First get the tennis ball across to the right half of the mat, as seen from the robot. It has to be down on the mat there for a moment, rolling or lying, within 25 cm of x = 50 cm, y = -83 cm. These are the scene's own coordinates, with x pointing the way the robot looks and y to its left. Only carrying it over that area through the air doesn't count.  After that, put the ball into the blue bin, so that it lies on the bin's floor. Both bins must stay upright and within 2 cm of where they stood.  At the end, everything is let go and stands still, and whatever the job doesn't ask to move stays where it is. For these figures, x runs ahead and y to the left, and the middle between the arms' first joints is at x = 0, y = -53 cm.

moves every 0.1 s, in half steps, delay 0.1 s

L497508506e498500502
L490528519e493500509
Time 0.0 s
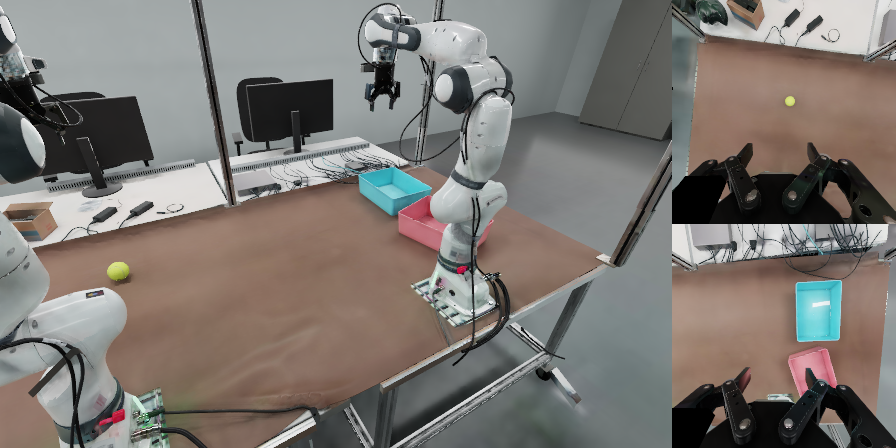C532 R547583598499600498590502543085e594540494 L311576460493599508579501562085e370538356

L477560541502502502500e485502520
L462598564502504502500e478504534
L454636583502508502500e468508546
L448670592502510502500e461510558
L450698595501512504500e456514567
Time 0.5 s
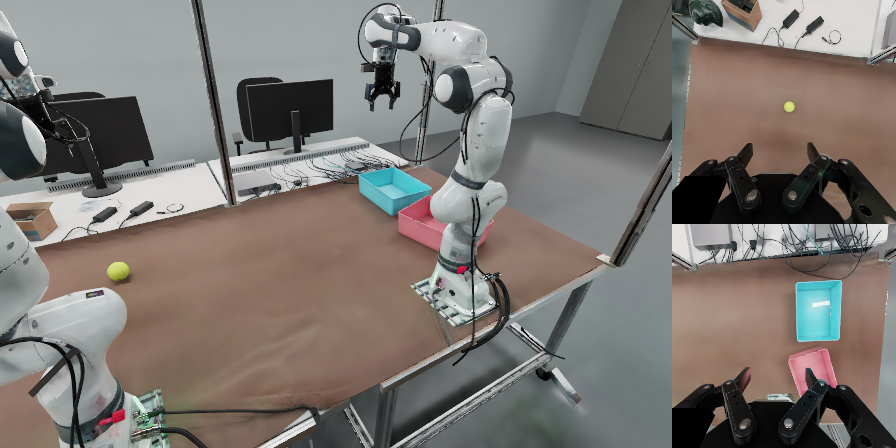C532 R547583598499600498590502543085e594540494 L305593471493599510580500561085e367540362

L455718589501514504500e455518571
L464730576501516506500e455522571
L474734561503516506500e455526571
L484732544503516506500e457530567
L498724530503516506500e460532564
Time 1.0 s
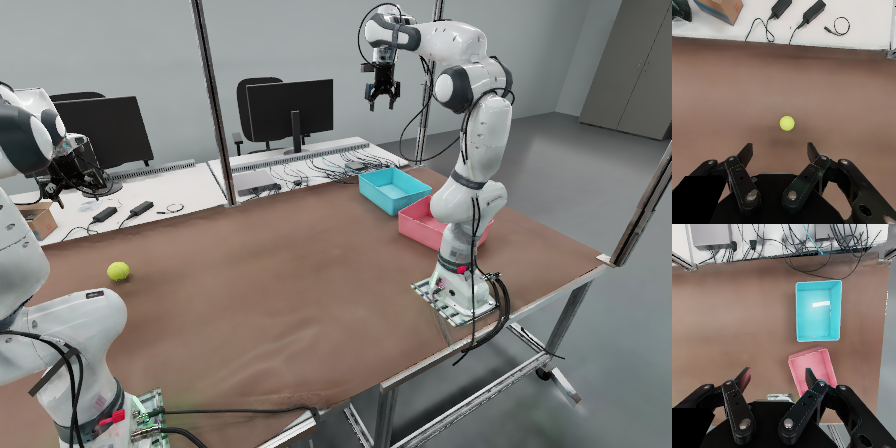C532 R547583598499600498590502543085e594540494 L299639487492599513584499555085e358544375

L508708515503516506500e462532560
L516688504503516504500e467532554
L521662494505516505500e472530547
L522632489503514504500e479526538
L520598486503512504500e485520526
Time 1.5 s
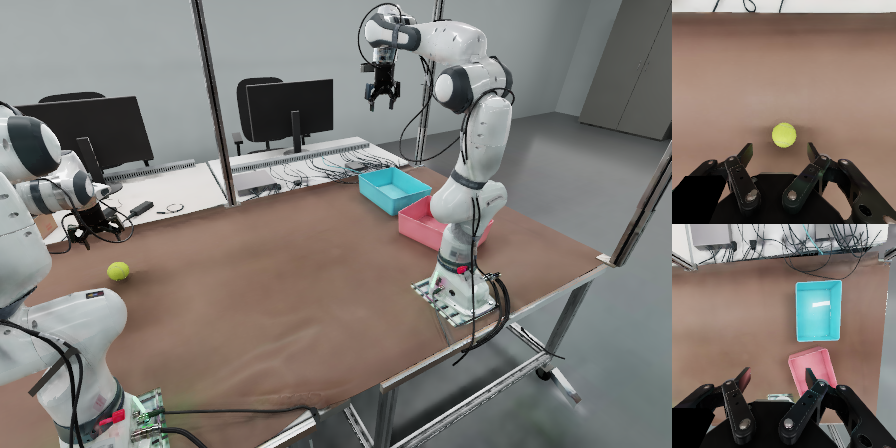C532 R547583598499600498590502543085e594540494 L302677488493598516587499549085e351550386

L515558490501510504500e492510515
L509524495501508504500e500502504
L502500498501506504500
L498490500501504504500
L498490500501504504500
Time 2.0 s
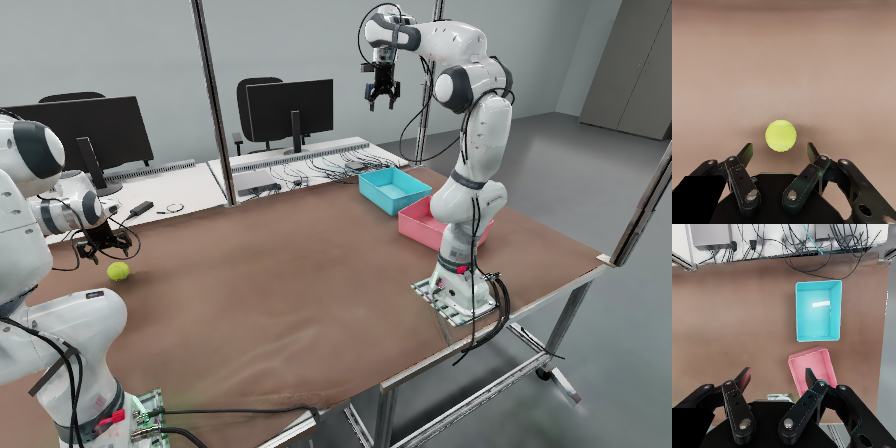C532 R547583598499600498590502543085e594540494 L304686487493598516588499547085e349553390

L498490500
L500490498
L500492498
L500492496
L501494494
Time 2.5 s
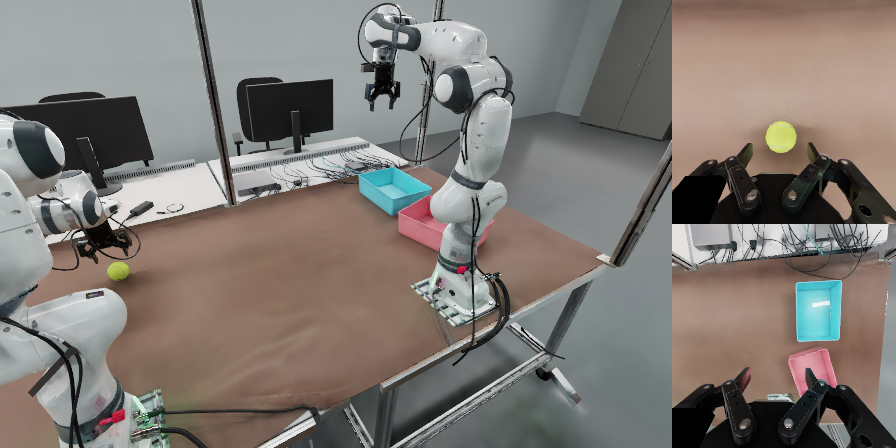C532 R547583598499600498590502543085e594540494 L303685488492598517589500546085e349553390

L501496494
L501498494
hold
hold
hold
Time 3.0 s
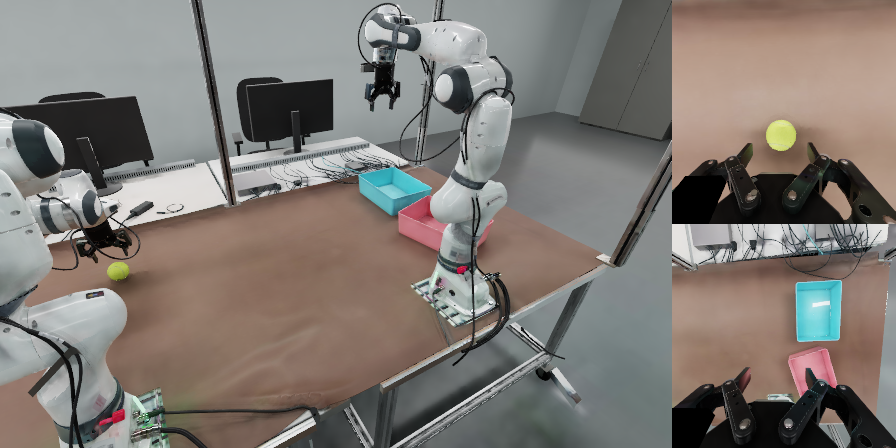C532 R547583598499600498590502543085e594540494 L304684487491598517589500545085e349552389

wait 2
L500506502
L500512500
L500536504
L497558510
L494576515
L492582519
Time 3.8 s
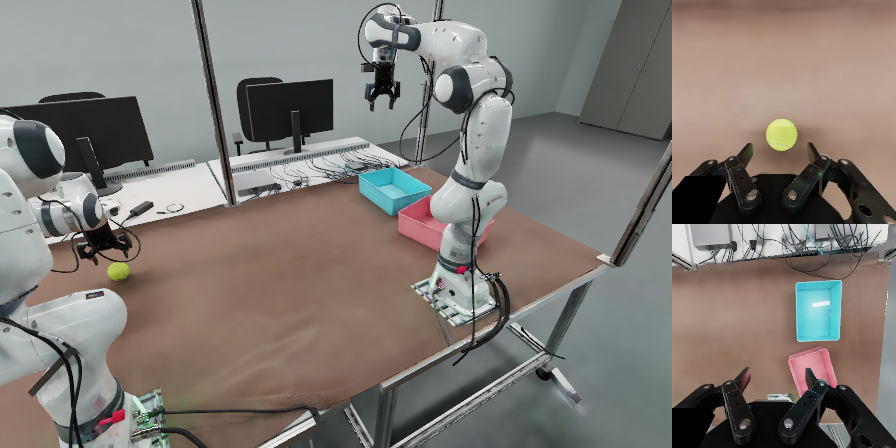C532 R547583598499600498590502543085e594540494 L304688486491598517590501545085e349553390

L491578521
L491554523
L489542525
L489534525
L489532523
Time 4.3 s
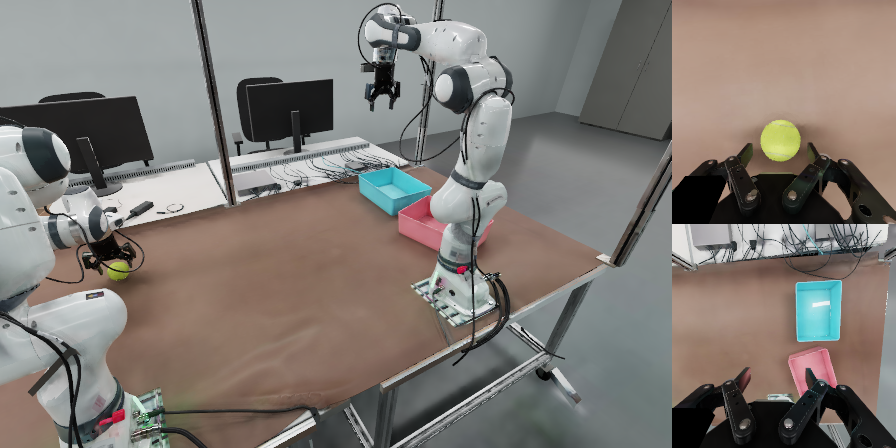C532 R547583598499600498590502543085e594540494 L303698487491598517590500544085e346558395

L491534523
L491534521
L491534521
L491528521
L491522521
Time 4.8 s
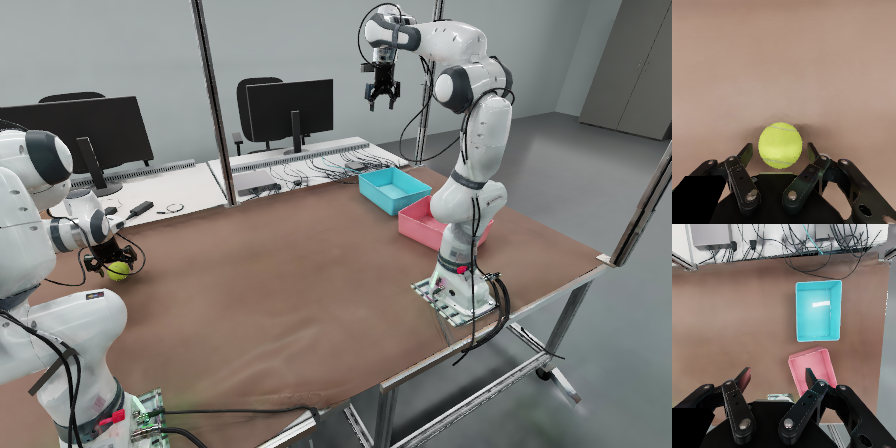C532 R547583598499600498590502543085e594540494 L303701487491598517590500544085e345560397

L494518519500496498492
L494516519500496498492
L494516517500496498489
L494516517
L494516513500496498492
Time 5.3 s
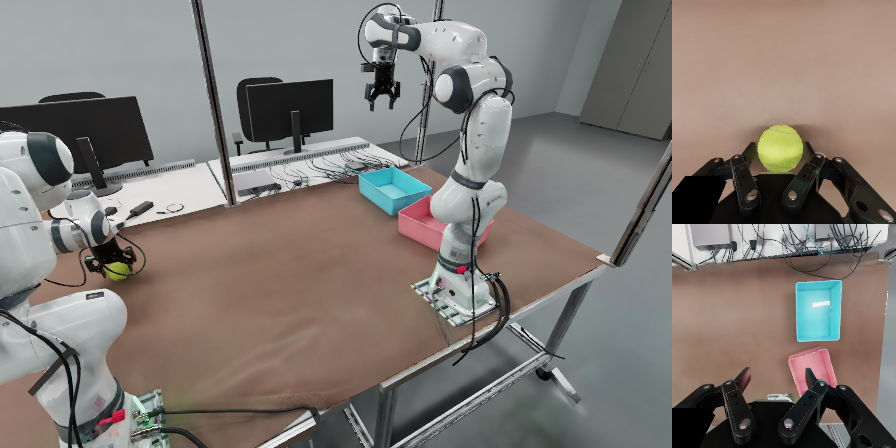C532 R547583598499600498590502543085e594540494 L303702488491598517590500544073e344561398

L497512510
L499508506500498500492
hold
L502498500500500500491
L502496498500500500493
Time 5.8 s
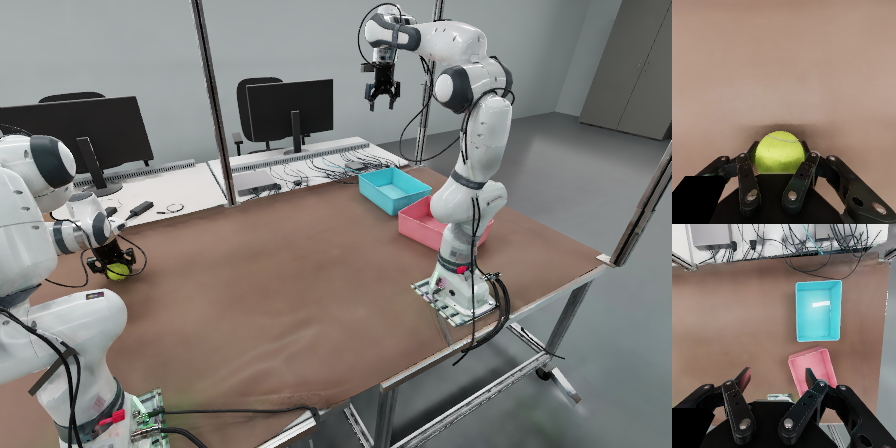C532 R547583598499600498590502543085e594540494 L302704490491598517589500545067e343563400

L502500498500500500460
L502502498500500500460
L502502498500500500460
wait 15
R497506496 L504494499
R493514493500498500500 L508484499
R482532482500494500500 L528468503500504500490
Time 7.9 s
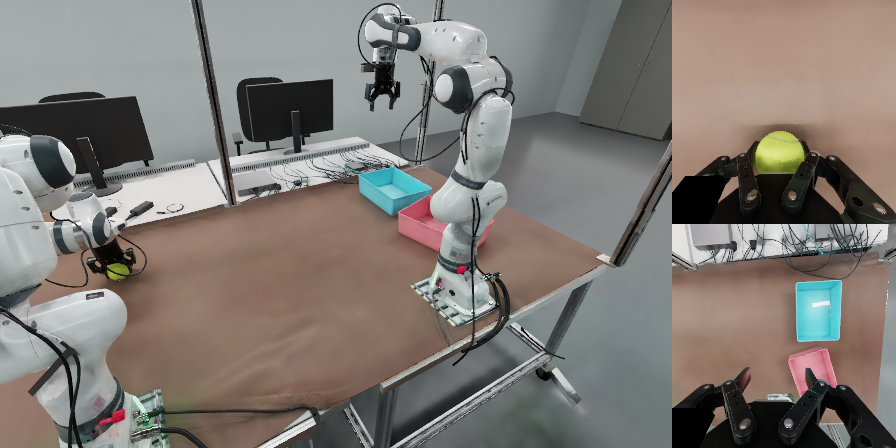C532 R547583598499600497590502544085e594540494 L302704490491598517589500545067e344562400

R471548472502492500500 L547450508
R464562463502488500500 L569440511500508500490
R463568453502486500500 L582434508498510500490
R466568447504484500500 L586436505498512502490
R468568446504482502500 L587440501496512501490
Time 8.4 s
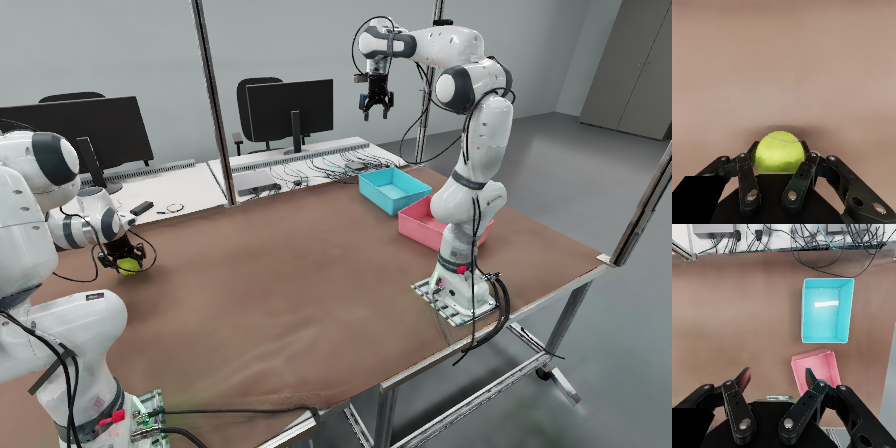C532 R540595595500600496587502549085e594539492 L314699495493598519592499540067e347560399

R471566444504478502500 L587446499496514501490
R473566444504476502500 L585452498496514501490
R472566446504476502500 L585456500496516501490
R470566446506476503500 L585458500496518501490
R468566446506476503500 L584460502496520501490
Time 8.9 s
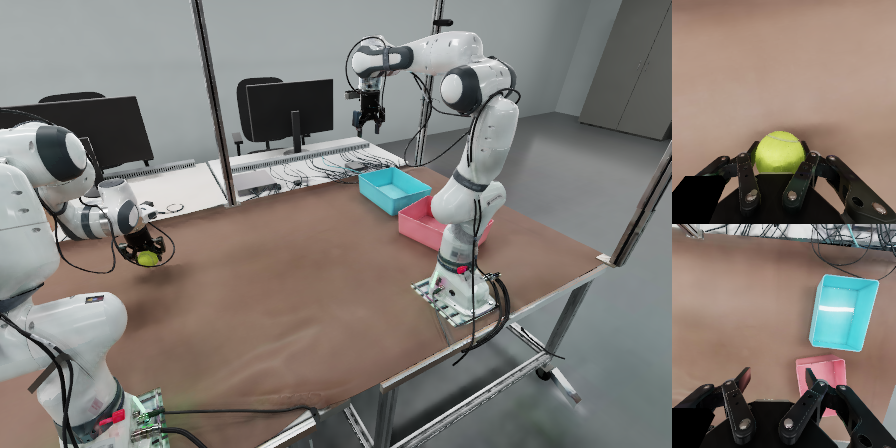C532 R533608587501600496580502560085e595539487 L332695498495598519595499531067e354557398

R468566446504476502500 L584462502496520501490
R470566448504476502500 L582462502498522502490
R470564450504476502500 L582464504498522502490
R470564452504476502500 L582466504498524504490
R470564450504478502500 L582466504496526503490
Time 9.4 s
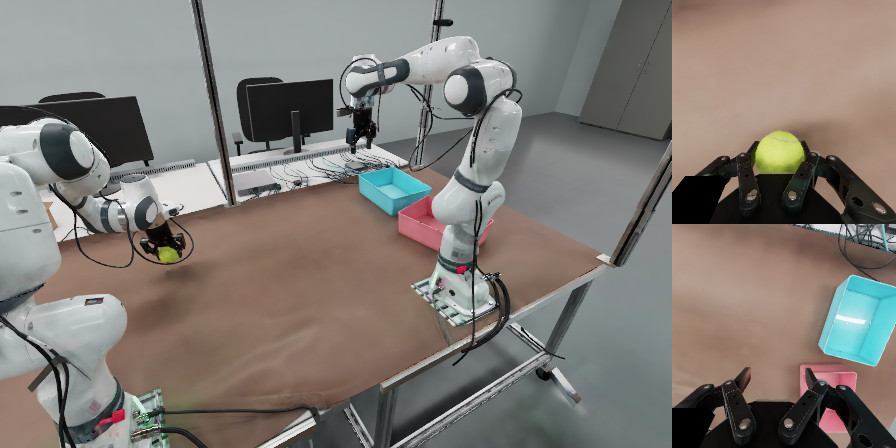C532 R526622579501600497571501570085e595538484 L350693501498598520598498518067e358555398

R470562450504480502500 L582468504496526503490
R468562450503482504500 L580468508498528504490
R470560452503484504500 L579468512498528504490
R469558454503486504500 L577468515498530504490
R473550460503490504500 L576468517498530504490
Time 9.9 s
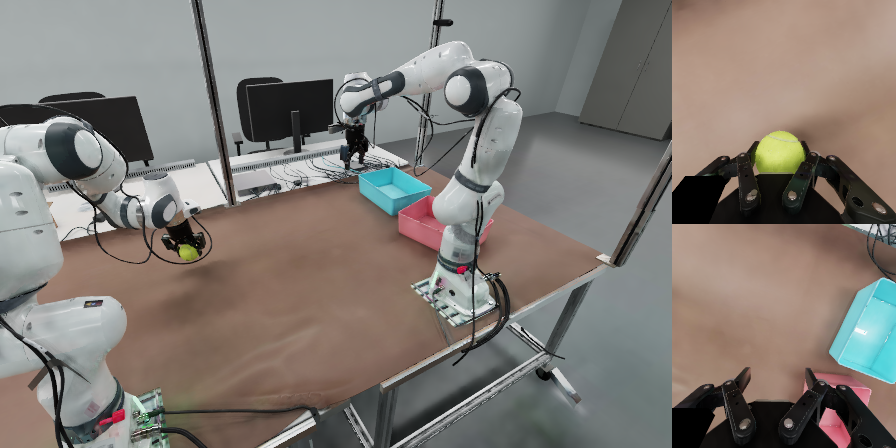C532 R519635571501600498564501577085e594538484 L369691503501598520600499503067e363555398

R476542467501494504500 L578472522498530504490
R483530476 L578476524498530504490
R486520482 L579480526498532502490
R487510488 L581484528498532502490
R489504493 L581488530496530501490
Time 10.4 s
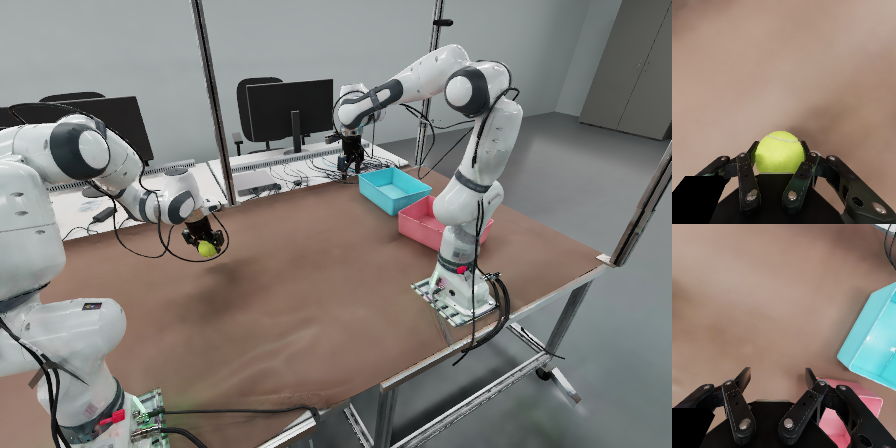C532 R517642567501600499561500579085e594538483 L386689505504598520599499486067e367556400

R489502495 L583492532496530501490
R491502495 L582492534498528502490
R491502495 L584492535498528502490
R491502493 L584494535498528504490
R495500493 L584494535498526504490
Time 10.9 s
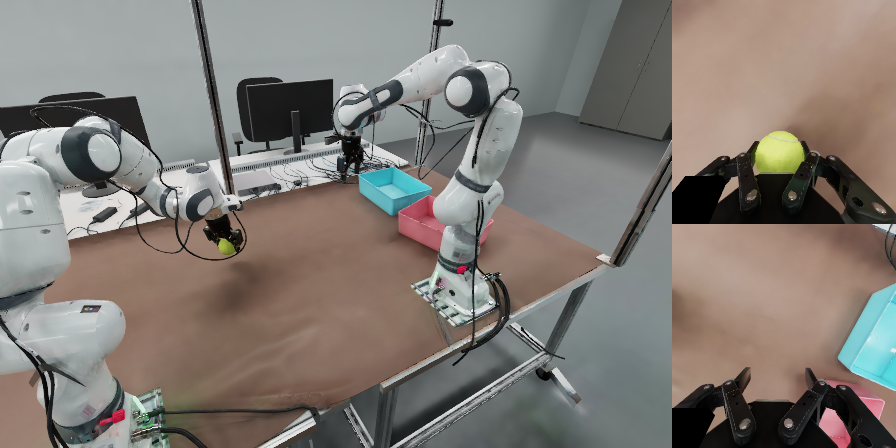C532 R516642567500600499561501579085e594538483 L404689509507598519596499471067e371559404

R497500496 L584494535498526502490
L584494537498524502490
L584494537498522502490
L584496537498520502490
L584496537498520502490
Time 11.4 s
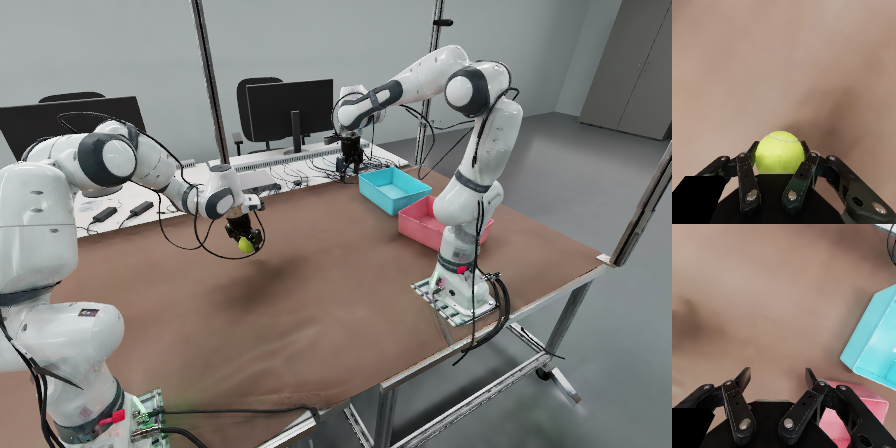C532 R515642566500600498562501579085e594538483 L422690512509598518591499459067e376564409

L586498537498518504490
L586498537498516504490
L586500539498512502490
L586500539498510502490
L586504539498506502490
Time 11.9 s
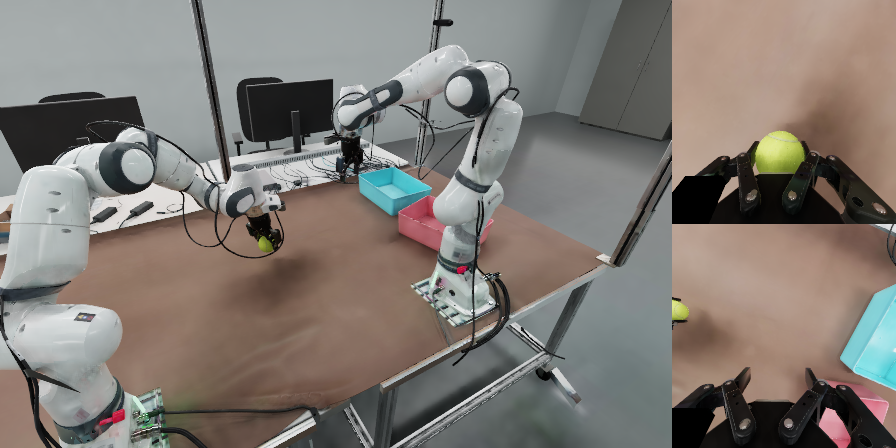C532 R515642566500600498562501579085e594538483 L440692515511598517587499451067e383570414

L586504541
L586506541
L586508541
L583512542
L581514542
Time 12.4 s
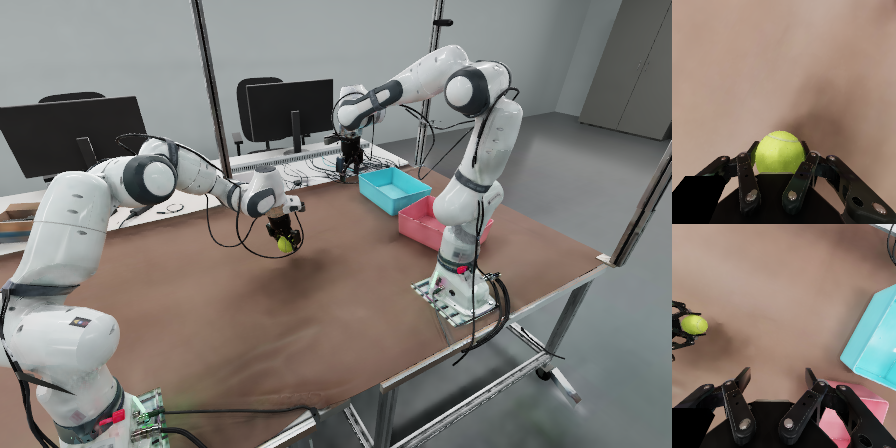C532 R515642566500600498562501579085e594538483 L457695519512598516586498450067e390579418

L554508537
L548510536
L540510535
L536508533
L533510530
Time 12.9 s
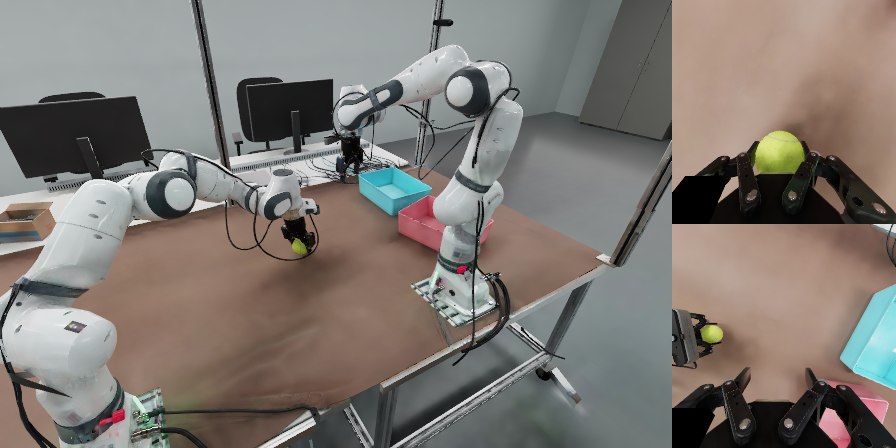C532 R515642566499600499562501579085e594538483 L469699522512598516586498450067e398589421

L527512527
L519510525
L511506524
L504498521
L500496518
